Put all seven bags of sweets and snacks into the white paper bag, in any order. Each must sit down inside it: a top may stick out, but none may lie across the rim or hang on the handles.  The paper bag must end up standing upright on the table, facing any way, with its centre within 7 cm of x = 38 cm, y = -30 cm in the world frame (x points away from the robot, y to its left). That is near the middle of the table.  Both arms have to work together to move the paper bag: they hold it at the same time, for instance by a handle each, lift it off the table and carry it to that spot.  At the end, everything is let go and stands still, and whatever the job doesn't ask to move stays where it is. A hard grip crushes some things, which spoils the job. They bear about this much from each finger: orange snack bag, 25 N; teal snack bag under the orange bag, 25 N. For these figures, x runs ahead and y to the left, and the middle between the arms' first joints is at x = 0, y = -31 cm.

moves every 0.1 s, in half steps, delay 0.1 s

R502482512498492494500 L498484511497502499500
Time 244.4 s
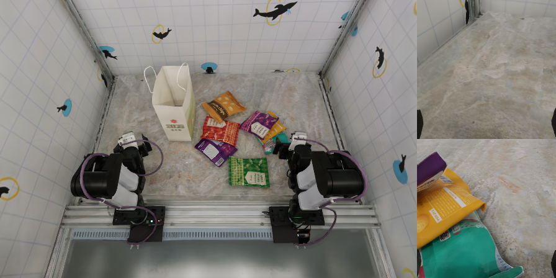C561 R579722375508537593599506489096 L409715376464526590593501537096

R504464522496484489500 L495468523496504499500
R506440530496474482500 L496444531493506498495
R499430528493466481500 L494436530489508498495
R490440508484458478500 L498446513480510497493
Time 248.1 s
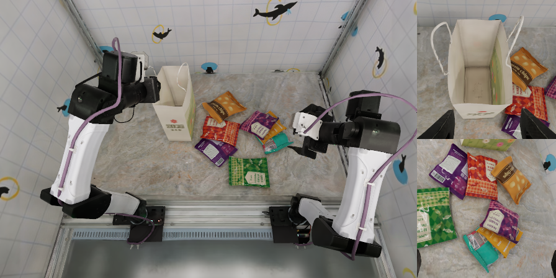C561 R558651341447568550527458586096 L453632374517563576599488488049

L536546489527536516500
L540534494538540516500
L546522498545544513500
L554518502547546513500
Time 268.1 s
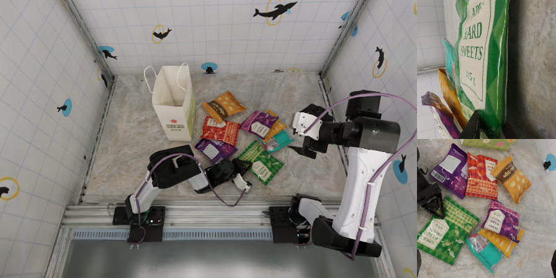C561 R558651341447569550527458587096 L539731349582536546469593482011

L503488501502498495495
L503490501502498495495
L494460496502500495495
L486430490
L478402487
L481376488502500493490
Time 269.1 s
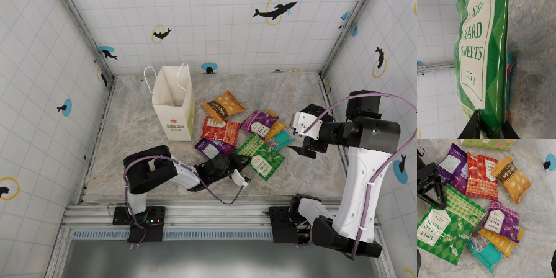C561 R558651341447569550527458587096 L535714348583532546473595484011

L496500499
L497494499
L500488500
L502484499
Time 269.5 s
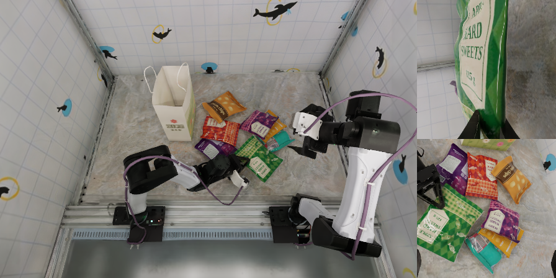C561 R558651341447569550527458587096 L534717348581536546469593482011

L502484499
L504482499
L504486499
L504492499
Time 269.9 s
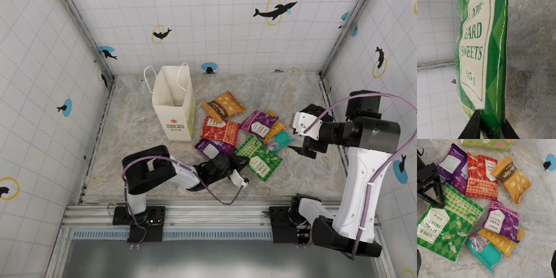C561 R558651341447569550527458587096 L534715348581534547471594482011

hold
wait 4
L490464508491488493490
L478430514483476487490
L464398519476466481490
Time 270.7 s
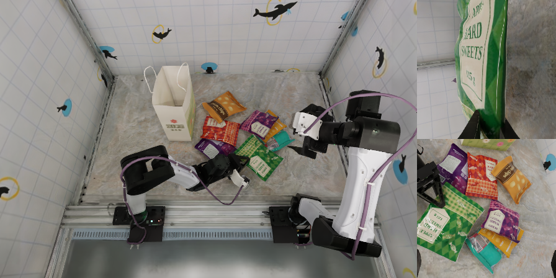C561 R558651341447569550527458587096 L533711348580534549473594478011

L459390523472460480490
L454402527469458484490
L453416530466458487490
L448420527464458488490
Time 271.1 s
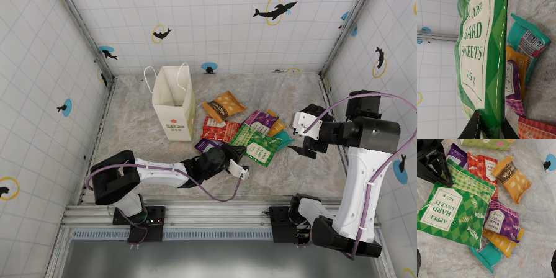C561 R558651341447569550527458587096 L527690351575529559493593464011

L444420527464456488490
L438416529464456488490
L432414531465456485490
L424416532465456485490
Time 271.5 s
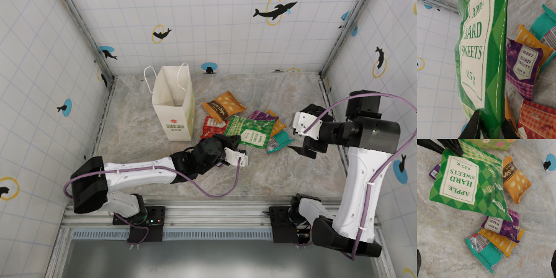C561 R558651341447569550527458587096 L520673353567531568511586450011

L418418532465456485490
L407418536465454485490
L400416534465454485490
L393418532464454483490
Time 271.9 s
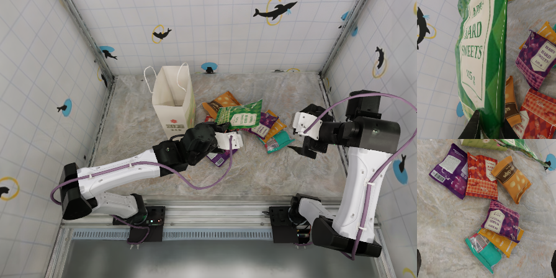C561 R558651341447569550527458587096 L509656357557534575532574441011

L387420530464456483490
L381426530464458483490
L376432528462460484490
L375440524462462484490
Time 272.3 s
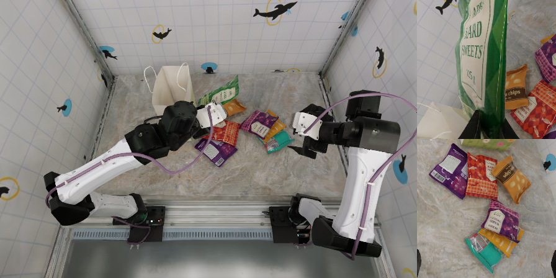C561 R558651341447569550527458587096 L492639363545538581555559441011

L375446518460466483490
L392466513461474486490
L410486511462480488490
L431504514461486493490
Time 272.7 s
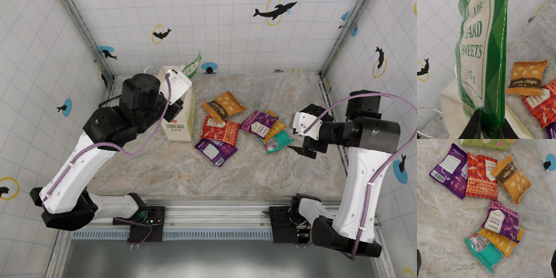C561 R558651341447569550527458587096 L470623366534541585574544449010

L464524513465494498490
L464520519466494495490
L457512522465494491491
L460504525471492489491
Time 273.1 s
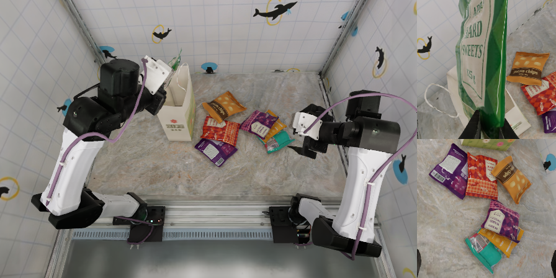C561 R558651341447569550527458587096 L461621369531550581580533450010

L475508530469494486491
L493522532462498484491
L505538556457498481491
L509554571453496481491
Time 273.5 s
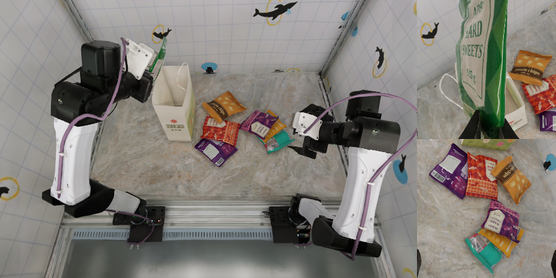C561 R558651341447569550527458587096 L455617375529554579586521454010

L516576573450498480491
L517584570452498479491
L514570544463500486491
L512568540465500485491
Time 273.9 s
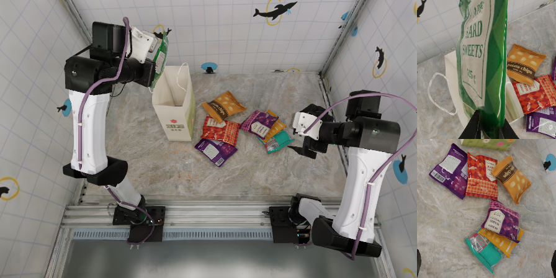C561 R558651341447569550527458587096 L456626387530566569590505456010

L512568545467500484491
L507558542472498487491
L508578546466498487491
L511588543461498486491
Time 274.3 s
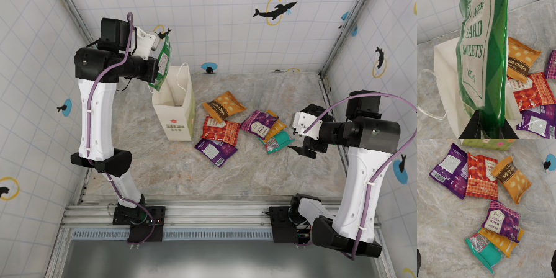C561 R558651341447569550527458587096 L457633392533571562591495458010

L510574533466498487491
L512590528462498488491
L513600523457496486491
L511582517464498489491
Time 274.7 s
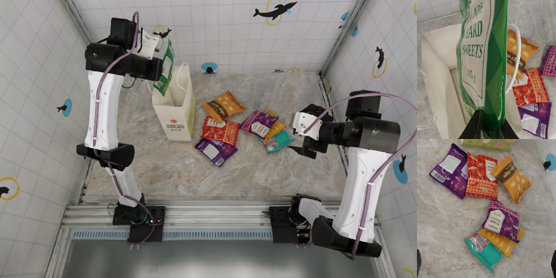C561 R558651341447569550527458587096 L458642396534578553591485462010

L513586523466496489491
L518598526464494488491
L523616528462492488491
L526614531466492487491
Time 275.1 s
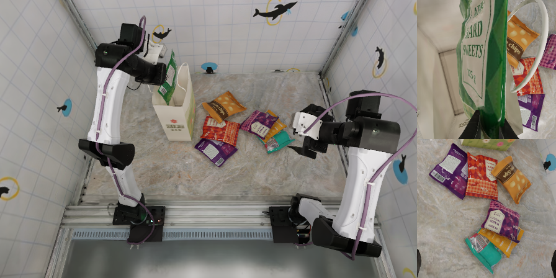C561 R558651341447569550527458587096 L459654397535584542592477469010

L528608530472492487491
L529602528476492485491
L523600522479492488491
L518594515483494489491
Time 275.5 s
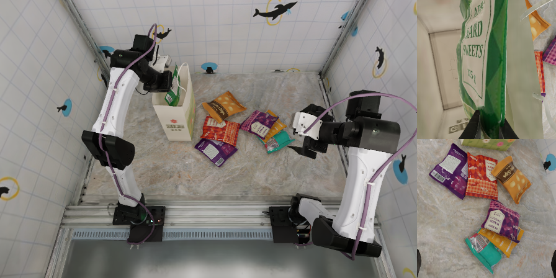C561 R558651341447569550527458587096 L460670400534588533594471480010

L517586511486496490491
L517578507488496491491
L522566507490498495491
L525566506490500497491
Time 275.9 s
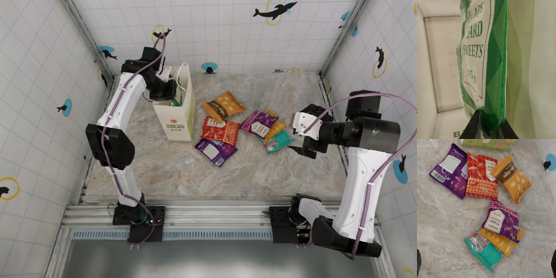C561 R558651341447569550527458587096 L461683402533590529594470486010

L524574502488502502491
L518590498483502506491
L509576497483500506491
L504578501483500506491
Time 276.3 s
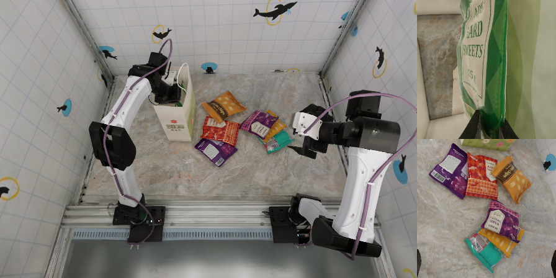C561 R558651341447569550527458587096 L464688403533590529594470486010

L504584499482502509491
L502588495480502509491
L502580493481502507491
L501574491481502507491
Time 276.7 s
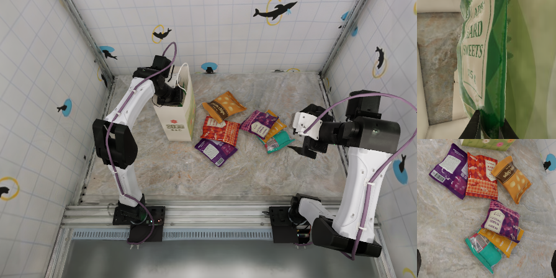C561 R558651341447569550527458587096 L465694403530591527595472487010

L499566492483502506491
L499568492483504506491
L500572487481504507491
L500572487479504507491
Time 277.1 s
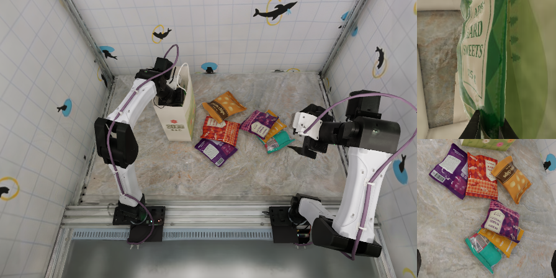C561 R558651341447569550527458587096 L465696404529592527596473488010

L499572485479504507491
L499566485481504507491
L499558485483504506491
L499554485482504504491
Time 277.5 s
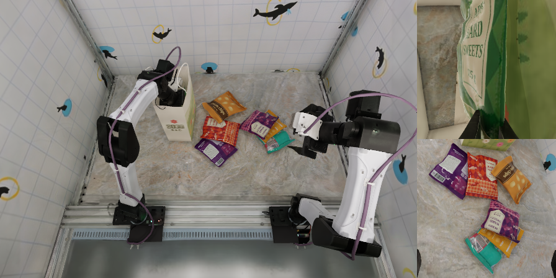C561 R558651341447569550527458587096 L465699404528592526596474488010

L499552485482504504491
L499552485482504504491
L499552485482504504491
L499546485484504504491
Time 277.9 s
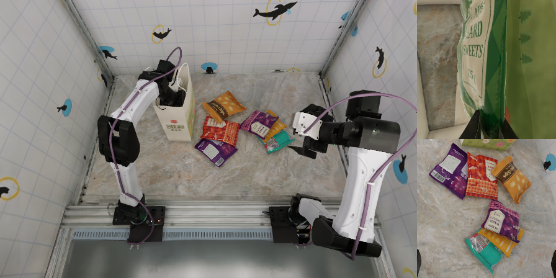C561 R558651341447569550527458587096 L465702404527593524596475489010

L498528484488504502491
L499510485494504500491
L500500489
L498500490
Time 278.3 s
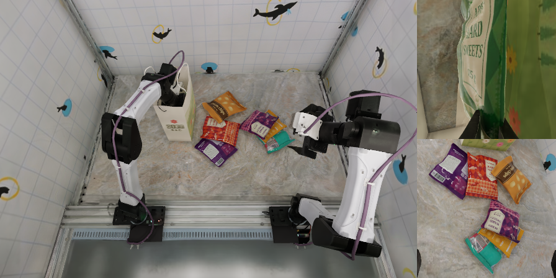C561 R558651341447569550527458587096 L465706403526594520596476489010

L500500489
L499498492
L500498494
L501498496
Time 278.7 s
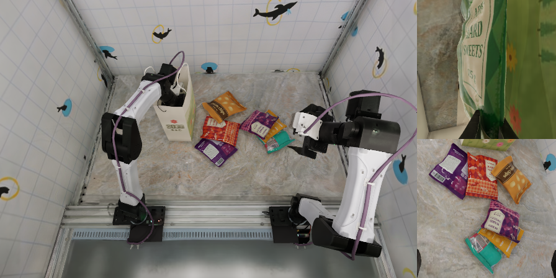C561 R558651341447569550527458587096 L465706403526594520596476488010

L499498496
L499498496
hold
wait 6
L499498498500498500517
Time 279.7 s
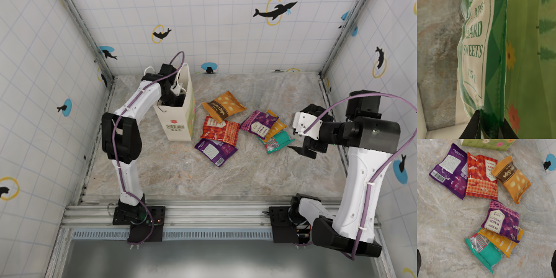C561 R558651341447569550527458587096 L465706403527594519596475488010

L499496498500498500517
L500496500500498500512
L500492506
L500492506
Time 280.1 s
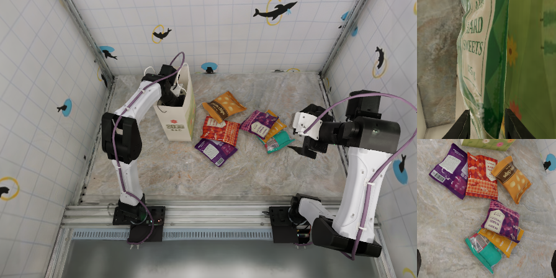C561 R558651341447569550527458587096 L465706401527595517596475488025

L500492506
L507488508504502494500
L515482505504504488500
L508462505504502492500
L499444503502498499500
L495426504506494500500
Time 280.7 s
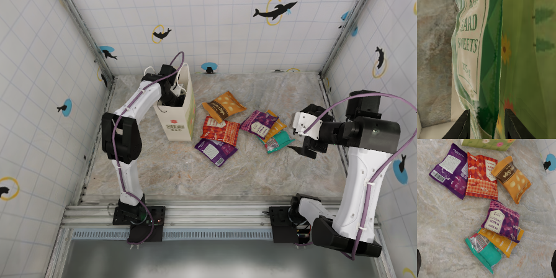C561 R558651341447569550527458587096 L466704401529594516595473488025

L492424503510492498500
L491438503513488495500
L489442510518486491500
L491456522523484487500
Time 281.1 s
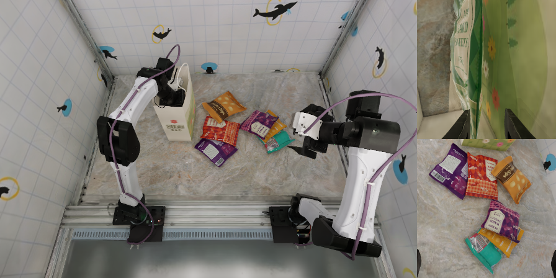C561 R558651341447569550527458587096 L466694401531592522595471490025

L494472530525484487500
L494466532525484487500
L496448531525486487500
L495422523527488486500
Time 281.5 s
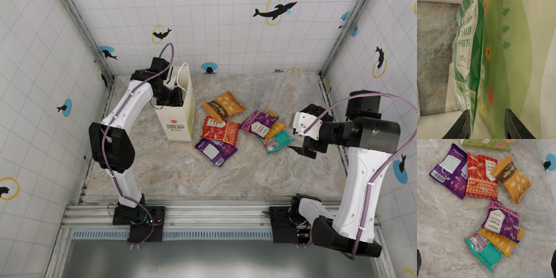C561 R558651341447569550527458587096 L465690401533589531594467494025

L490406512527488486500
L488400509524486491500
L488398507522482496500
L476396498515470501500
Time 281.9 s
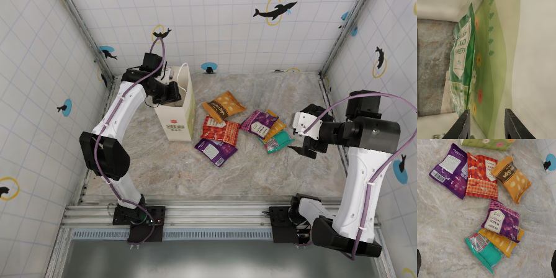C561 R558651341447569550527458587096 L464676400536584541593462495025

L462396484510458503500
L458412473502450499500
L463430469494446496500
L474450469488446490500
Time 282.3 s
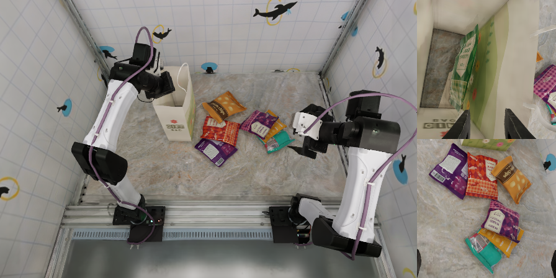C561 R558651341447569550527458587096 L459662396529582549591460513025

L482462474484446486500
L488470479481446483500
L493472481481446481500
L497478486479448478500
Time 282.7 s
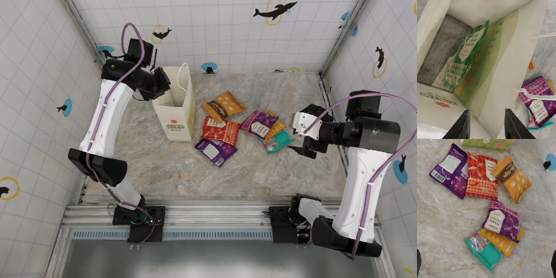C561 R558651341447569550527458587096 L458654390525583549580454538025

L501494491475450477500
L505506496472452476500
L508508499472454474500
L510508498472456470500
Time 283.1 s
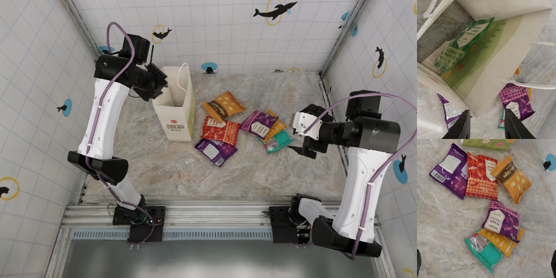C561 R558651341447569550527458587096 L457651387525585546562449560025

L511502500473458467500
L509502501473458465500
L510502503473460465500
L504504505472460463500
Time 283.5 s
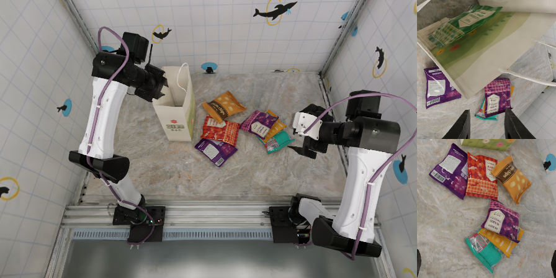C561 R558651341447569550527458587096 L459649383531585542540448575025

L501504508471460461500
L501502508473462461500
L501498508473464461500
L500494506474466458500
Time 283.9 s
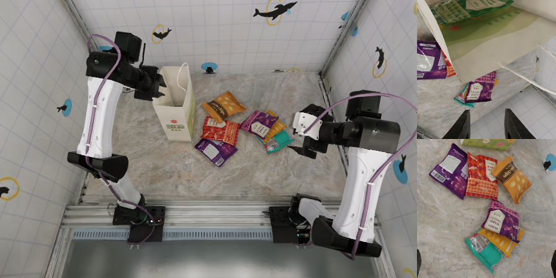C561 R558651341447569550527458587096 L458648382540584538515453587025

L499492503474466458500
L498488501474466458500
L497484499474468456500
L497478497474468456500
